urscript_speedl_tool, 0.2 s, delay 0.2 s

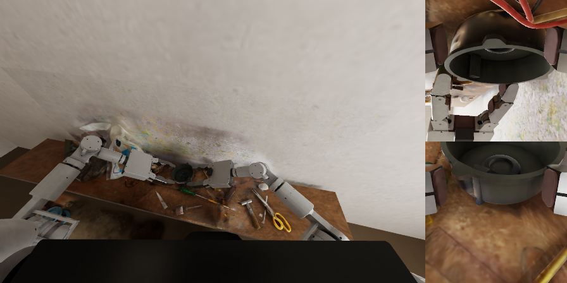R -132 808 450, -84 50 20, 23 0 97, 101. L -261 805 460, 71 70 9, -11 -1 99, 102. Base. Camera 849, 0 73 69, 100 0 0

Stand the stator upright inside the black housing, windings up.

speedl(in_tool([-0.005, 0.012, -0.109, -0.02, 0.00, 0.00]), a=5) # right
rq_move(1) # right
speedl(in_tool([0.005, 0.003, -0.110, -0.01, 0.01, 0.02]), a=5) # left
rq_move(2) # left
set_base([0.000, 0.000, 0.00])
